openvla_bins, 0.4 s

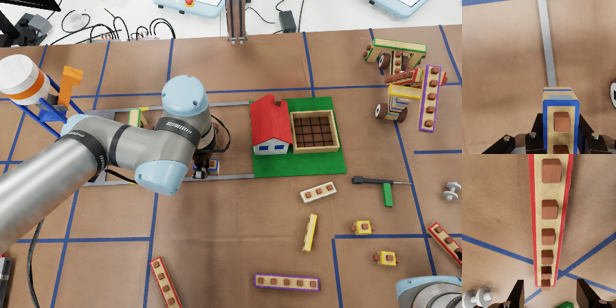R 565 227 706, -27 -10 96, -84 51 -18, 51. L -66 31 787, 4 41 91, 9 -91 41, 32. Camera 828, -5 -41 -91

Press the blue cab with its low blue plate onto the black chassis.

128 128 128 128 128 128 150 126 111 134 129 127 124 0
